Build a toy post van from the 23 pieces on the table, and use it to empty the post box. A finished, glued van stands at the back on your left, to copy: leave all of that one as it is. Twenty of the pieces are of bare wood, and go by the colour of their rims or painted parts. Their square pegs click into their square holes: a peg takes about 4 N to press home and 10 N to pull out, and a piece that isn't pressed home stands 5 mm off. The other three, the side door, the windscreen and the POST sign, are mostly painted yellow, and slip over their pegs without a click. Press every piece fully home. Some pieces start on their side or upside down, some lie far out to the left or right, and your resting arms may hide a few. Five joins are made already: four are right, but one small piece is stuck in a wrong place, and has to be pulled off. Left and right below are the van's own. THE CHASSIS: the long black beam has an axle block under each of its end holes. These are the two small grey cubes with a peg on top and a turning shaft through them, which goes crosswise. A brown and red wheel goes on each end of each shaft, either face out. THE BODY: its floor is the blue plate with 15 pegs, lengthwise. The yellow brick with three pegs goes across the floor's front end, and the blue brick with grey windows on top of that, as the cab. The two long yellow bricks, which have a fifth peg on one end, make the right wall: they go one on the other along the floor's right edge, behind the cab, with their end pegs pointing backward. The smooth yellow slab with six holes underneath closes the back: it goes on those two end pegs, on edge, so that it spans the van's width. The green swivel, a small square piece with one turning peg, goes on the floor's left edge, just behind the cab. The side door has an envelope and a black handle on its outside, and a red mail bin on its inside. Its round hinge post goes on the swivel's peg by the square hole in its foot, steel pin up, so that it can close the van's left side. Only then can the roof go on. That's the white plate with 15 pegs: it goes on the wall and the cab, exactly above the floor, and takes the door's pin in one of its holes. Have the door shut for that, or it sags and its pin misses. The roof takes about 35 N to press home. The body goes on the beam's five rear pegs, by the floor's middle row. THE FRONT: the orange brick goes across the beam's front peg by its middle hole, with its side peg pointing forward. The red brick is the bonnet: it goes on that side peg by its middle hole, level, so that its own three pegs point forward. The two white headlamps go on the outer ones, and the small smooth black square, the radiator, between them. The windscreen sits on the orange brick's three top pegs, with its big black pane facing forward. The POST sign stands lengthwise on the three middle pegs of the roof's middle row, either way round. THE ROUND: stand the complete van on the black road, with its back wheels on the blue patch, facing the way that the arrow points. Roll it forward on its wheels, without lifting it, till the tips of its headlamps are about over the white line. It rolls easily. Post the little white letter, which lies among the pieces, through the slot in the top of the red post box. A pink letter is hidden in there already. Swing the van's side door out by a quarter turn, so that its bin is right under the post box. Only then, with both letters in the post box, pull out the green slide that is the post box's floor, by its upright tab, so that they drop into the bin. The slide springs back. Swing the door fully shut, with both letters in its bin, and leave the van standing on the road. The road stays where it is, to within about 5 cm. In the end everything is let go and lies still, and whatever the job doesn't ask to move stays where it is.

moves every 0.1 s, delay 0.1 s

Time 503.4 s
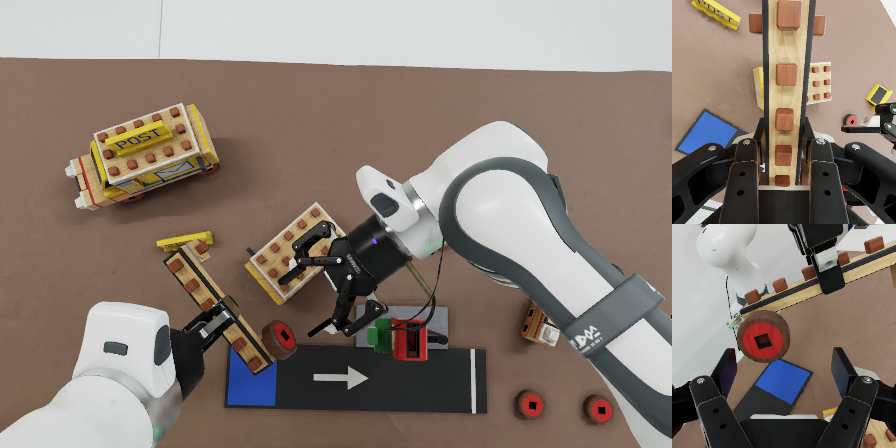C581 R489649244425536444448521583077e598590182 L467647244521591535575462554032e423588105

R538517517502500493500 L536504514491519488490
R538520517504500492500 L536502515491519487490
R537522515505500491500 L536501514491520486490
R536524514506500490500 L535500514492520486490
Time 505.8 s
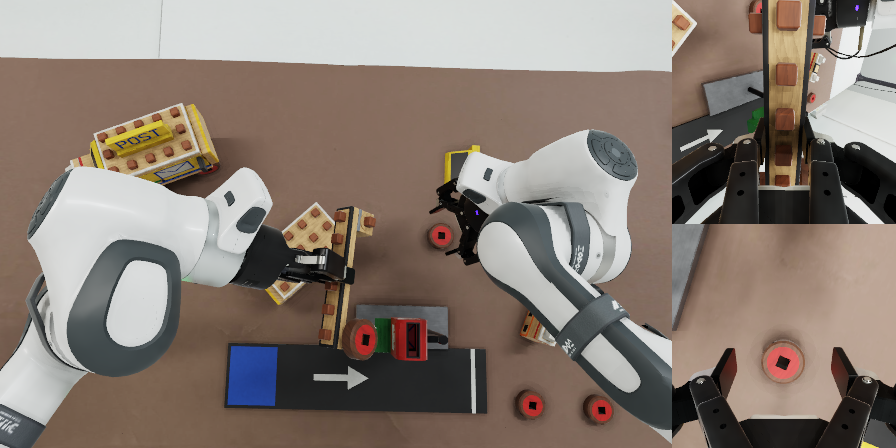C581 R552700277468594487468503595077e602589180 L506651255574565484567425503032e410581158

R520519501504503494500 L512495510500502493490
R518519501503503495500 L511496509500502493490
R514516500502503496500 L510496508500502493490
R509514499501503497500 L509498508499502494490
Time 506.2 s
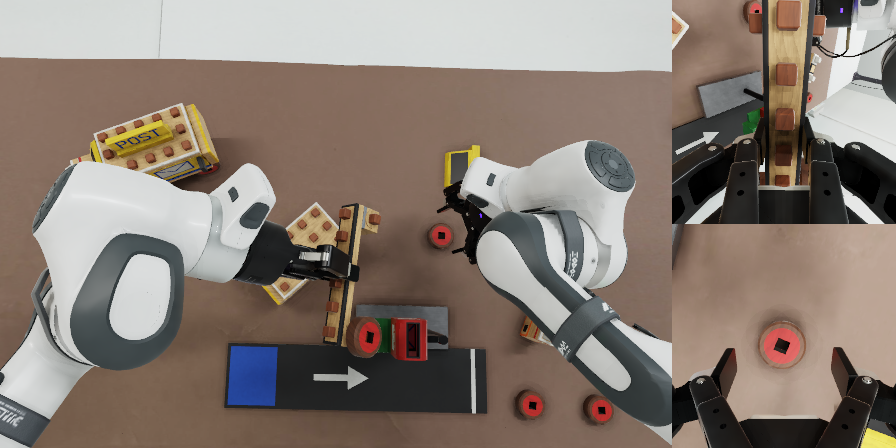C581 R557705279472596491469500595077e603589181 L508650256576563483564423502032e410582161

R506513498501502497500 L506500507499502496490
R505512498500502498500 L503500505
R504512497 L501499502
R504511497 L499498499
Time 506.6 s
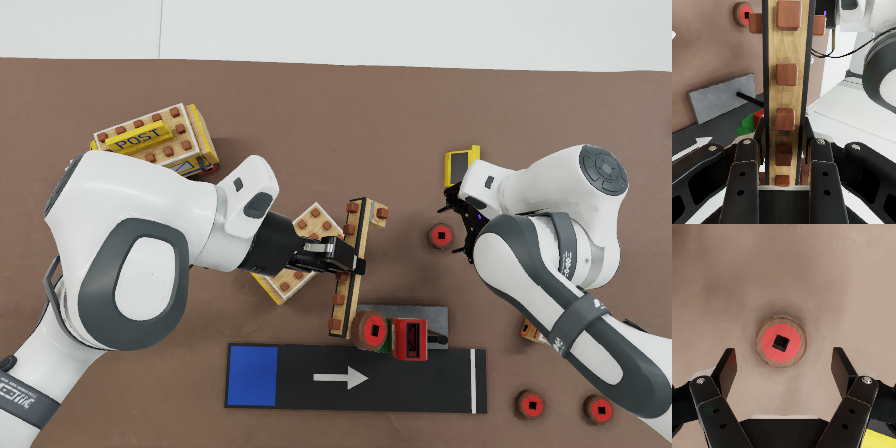C581 R558709279473596491469500595077e603590182 L510650259578560482561421501032e410583164

R504511497 L498497497
R504509497 L498498497
R505507497501502498500 L497499497
R505504497501502498500 L497500498
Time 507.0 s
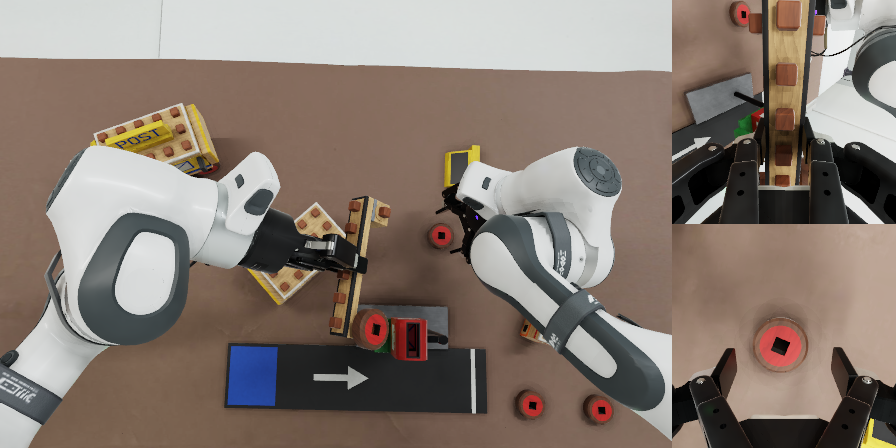C581 R557711279473596491469500595077e603591183 L510650259578560481561421501032e409583165

R505502497501502498500 L497500498
R505501496 L497500497
R505501496 L498500497
R504500496 L498500497
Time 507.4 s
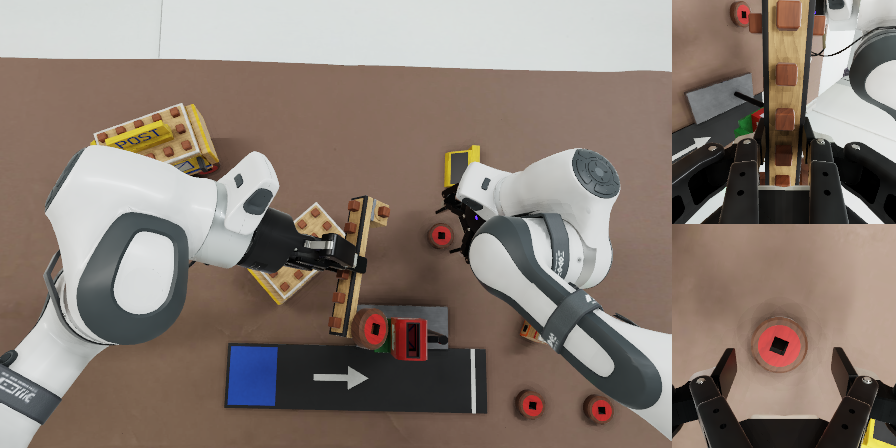C581 R558712279473596492470500595077e603591184 L510649259578560481561421501032e409583165

R503499496 L498500497
R502497497 L498501497
R502496497 L498502498
R502496498 L498502499
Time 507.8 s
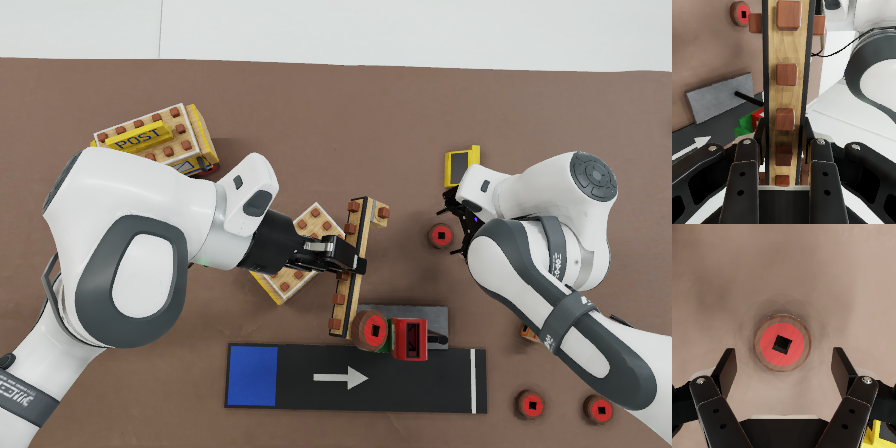C581 R558712279474596492471500596077e602590183 L510649258578560481561421501032e409583164

R501497498
hold
hold
hold
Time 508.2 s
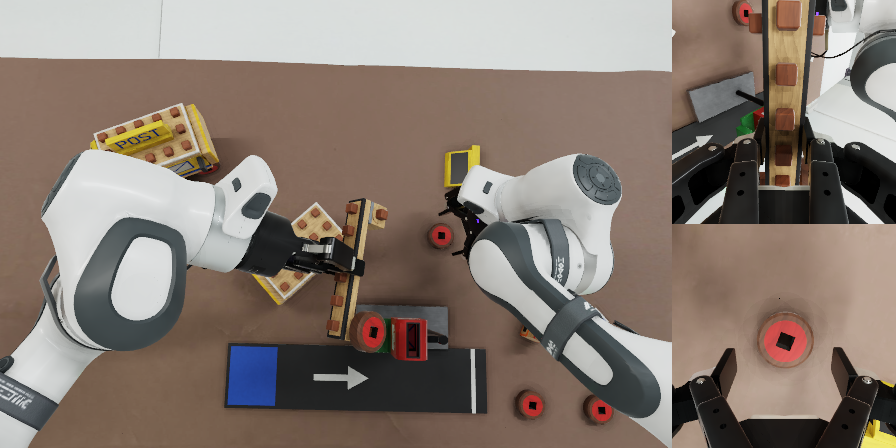C581 R559711278474596493471500596077e602590182 L509650258577560481562421501032e409583164

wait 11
R497507501
R496511501
R495514501
R494515501
R494514501
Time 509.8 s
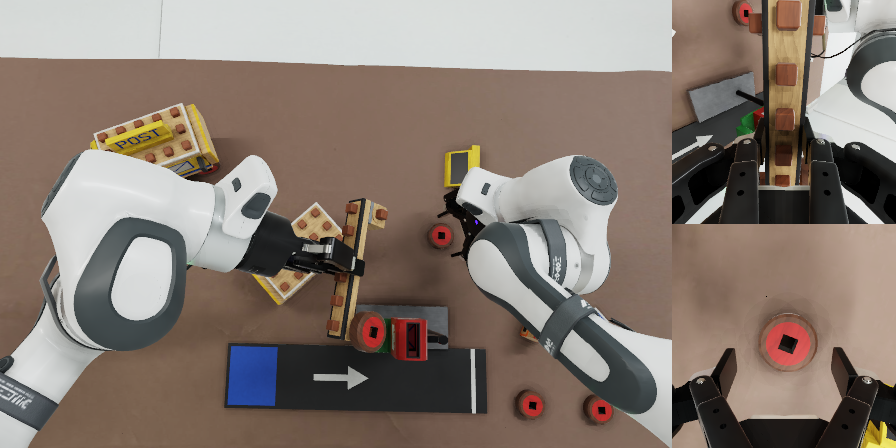C581 R559714277474596492471501596077e602590183 L509650258577560481562421501032e409583164

R494512501
R495509501
R495509501
R495509501
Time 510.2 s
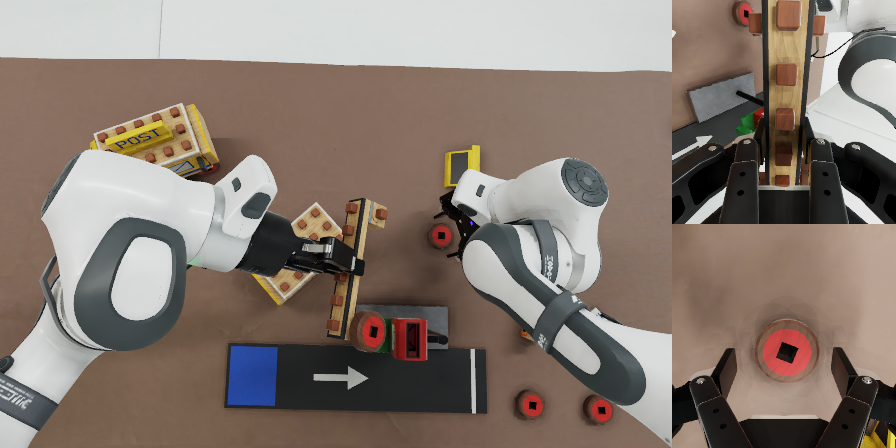C581 R558717277474596491471501596077e602592185 L509650258578560482562421501032e409583164

R496508501
R497506501
R498504501
R498503501
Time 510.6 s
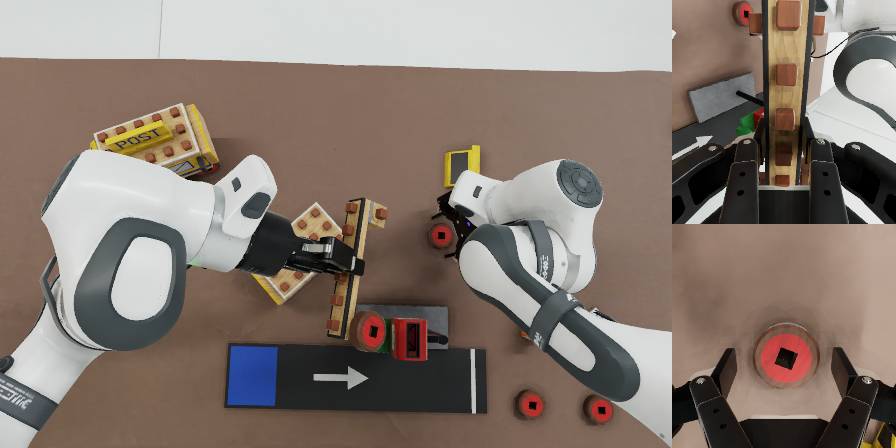C581 R557719277474596491471501596077e602592186 L509650258578560482562421501032e409583164

R498502501
R498502501
R499502500
hold
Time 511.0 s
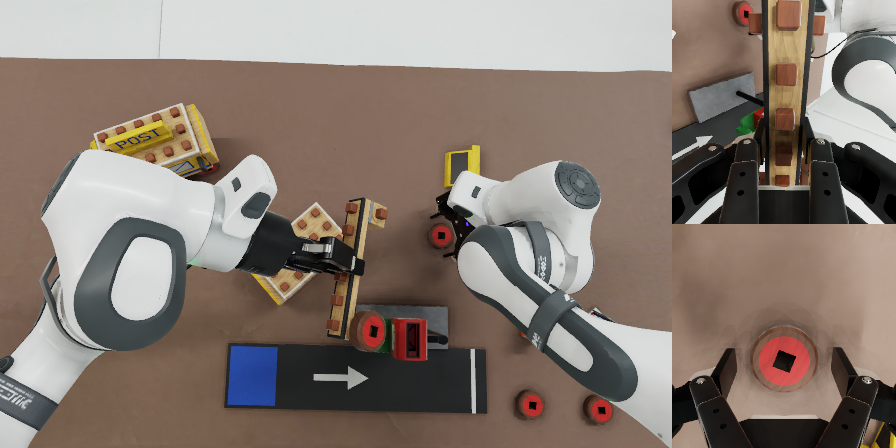C581 R556719278474596492471500596077e602592186 L509650258578560482562421501032e409583164

hold
hold
R501500500500500499460
R501500500500500499460
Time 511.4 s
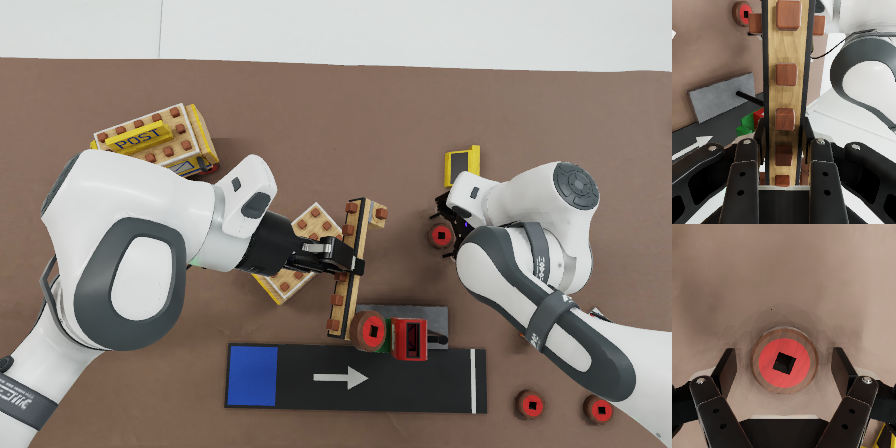C581 R556719278474596492471500596077e602592186 L509649258578560482562421501032e409583164

R501500500500500499460
R500500500500500500460
R500500500500500500460
R500500500500500500460
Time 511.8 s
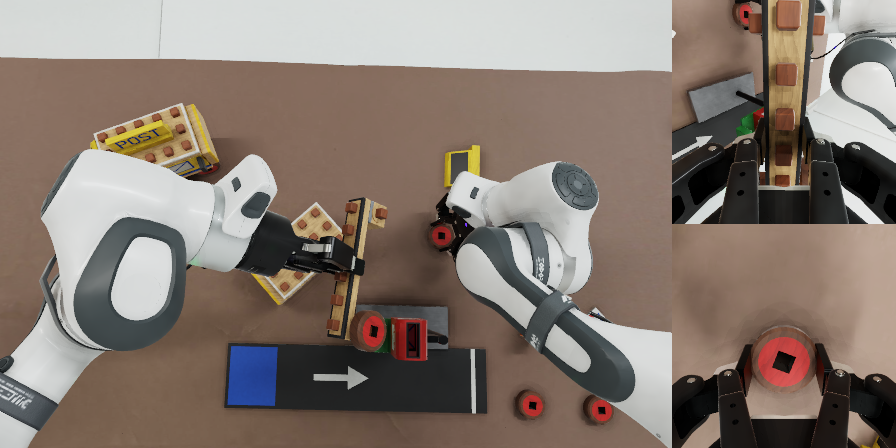C581 R556719278474596492471500596052e602592186 L509649258578560482562421501032e409583164

R500500500500500500460
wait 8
R500490500
R500481500
R499464500500500501490
R498448499499500502490
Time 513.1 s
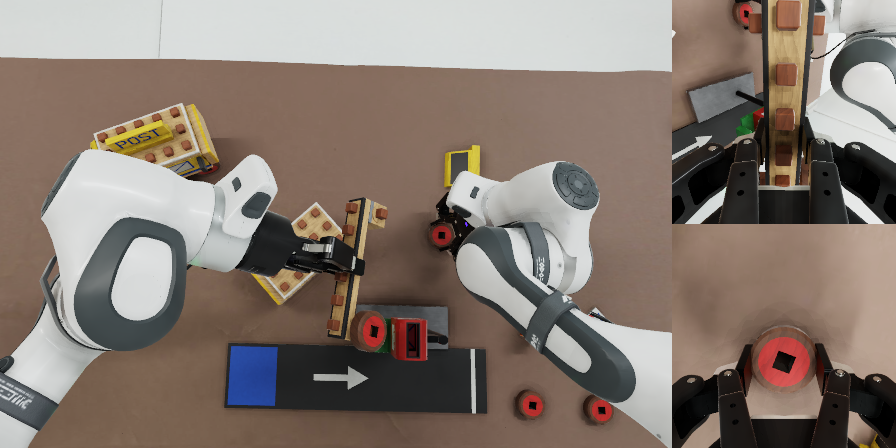C581 R556718278474596493471499596051e602591184 L509649258578560482562421501032e409583164

R496431497499501506490
R495421496499502510490
R494417495499502514490
R494417494499501516490
